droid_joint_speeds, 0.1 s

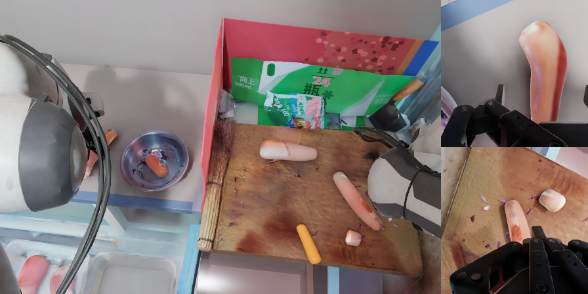R joints 35 -7 -44 -146 -8 142 -30, 441 -312 171, -1 0 -100, -45 89 0, 0. L joints -3 32 22 -120 -22 146 52, 542 439 43, -2 -1 -100, 32 95 -2, 87. Camera 112 0 882, 51 8 -85, 16 -99 0

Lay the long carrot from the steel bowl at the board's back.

[0.00, 0.00, 0.00, 0.00, 0.00, 0.00, 0.00, 1.00, 0.03, 0.07, -0.04, 0.02, -0.03, 0.05, 0.02, 0.01]
